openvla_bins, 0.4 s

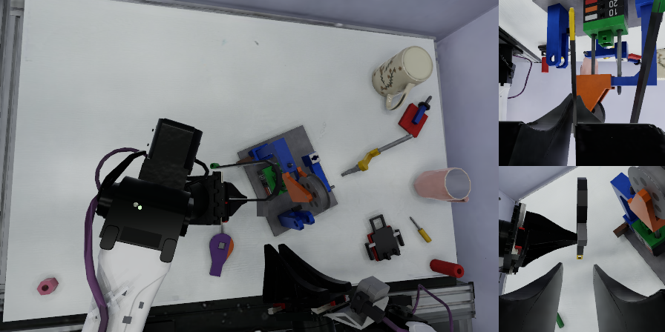R 45 135 456, -17 -93 32, 71 11 70, 29. L -22 61 515, 35 11 93, -1 -99 12, 3. Camera 700, 23 -12 -97

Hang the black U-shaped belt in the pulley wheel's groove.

129 127 128 129 128 129 92 128 128 128 128 128 129 0
